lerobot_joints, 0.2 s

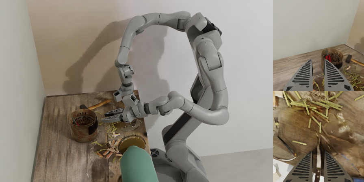R joints 24 -11 -128 -83 163 -40 -46, 398 -20 19, -9 -3 -100, 40 -92 0, 37. L joints 88 25 -28 -139 -24 59 -27, 554 298 253, 86 -29 -41, -32 -95 -1, 39. Camera 521 1570 1289, -8 -82 -56, -99 10 0
{"right_j1.pos": 24.3, "right_j2.pos": -11.3, "right_j3.pos": -128.2, "right_j4.pos": -82.6, "right_j5.pos": 163.3, "right_j6.pos": -40.3, "right_j7.pos": -45.8, "right_grip.pos": 30, "left_j1.pos": 87.9, "left_j2.pos": 24.6, "left_j3.pos": -27.8, "left_j4.pos": -138.6, "left_j5.pos": -24.4, "left_j6.pos": 58.7, "left_j7.pos": -26.5, "left_grip.pos": 32}

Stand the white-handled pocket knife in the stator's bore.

{"right_j1.pos": 24.4, "right_j2.pos": -11.3, "right_j3.pos": -128.2, "right_j4.pos": -82.8, "right_j5.pos": 163.1, "right_j6.pos": -39.9, "right_j7.pos": -45.9, "right_grip.pos": 31, "left_j1.pos": 87.9, "left_j2.pos": 24.6, "left_j3.pos": -27.8, "left_j4.pos": -138.6, "left_j5.pos": -24.4, "left_j6.pos": 58.7, "left_j7.pos": -26.5, "left_grip.pos": 33}
